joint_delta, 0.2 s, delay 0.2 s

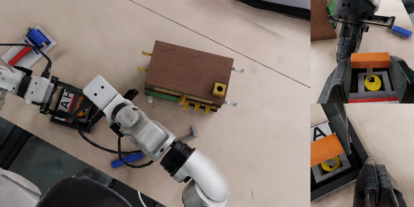R joints -70 -6 68 12 55 42 -3, 235 172 22, 16 72 -68, 98 -22 0, 0. L joints -6 66 -25 25 -56 -41 -78, 190 190 55, 21 -94 -27, -98 -20 -4, 41. Camera 146 -27 832, 17 10 -98, 50 -87 0

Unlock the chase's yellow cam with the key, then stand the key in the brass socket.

R504497508503504512501500 L508513501484495514506459
